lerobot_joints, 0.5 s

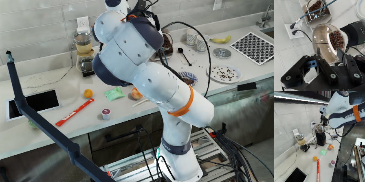R joints 111 42 -111 -139 24 160 -67, 591 -39 375, 60 -43 -67, -54 40 -74, 46. Camera -576 432 966, 71 -31 -64, -41 -91 0
{"j1.pos": 110.6, "j2.pos": 41.8, "j3.pos": -111.1, "j4.pos": -139.0, "j5.pos": 24.5, "j6.pos": 160.2, "j7.pos": -67.0, "grip.pos": 53}

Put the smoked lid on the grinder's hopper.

{"j1.pos": 109.0, "j2.pos": 40.7, "j3.pos": -110.6, "j4.pos": -137.4, "j5.pos": 23.9, "j6.pos": 159.0, "j7.pos": -68.1, "grip.pos": 53}
